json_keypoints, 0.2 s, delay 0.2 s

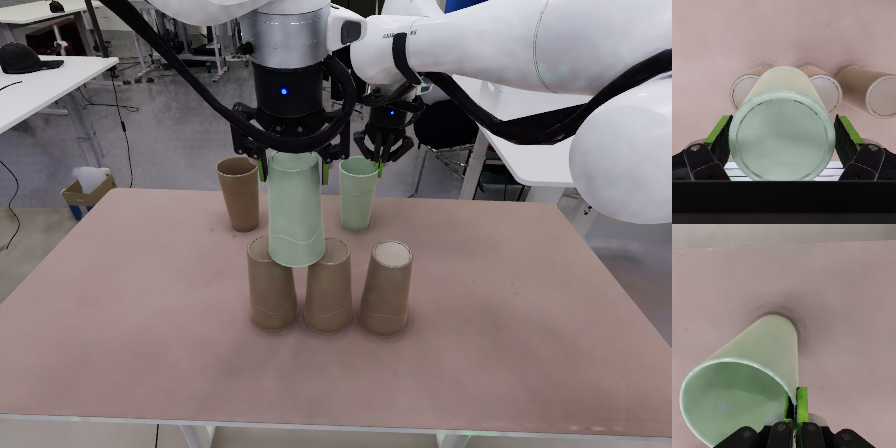R 647 -90 150, 0 7 -100, -2 -100 -7, 4. L 364 59 293, 18 1 -98, -2 -100 -1, 76. Camera -79 4 555, 79 -1 -61, 1 -100 3
{"right": {"points": [647.3, -98.3, 269.8, 647.3, -78.2, 150.9, 646.9, -102.5, 149.3]}, "left": {"points": [343.3, 58.4, 411.5, 363.5, 11.1, 292.9, 365.5, 107.2, 293.8]}}

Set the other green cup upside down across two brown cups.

{"right": {"points": [646.0, -98.6, 299.9, 646.0, -80.2, 180.9, 645.7, -100.4, 179.5]}, "left": {"points": [341.3, 58.7, 444.3, 361.7, 6.7, 326.3, 363.9, 109.4, 326.2]}}
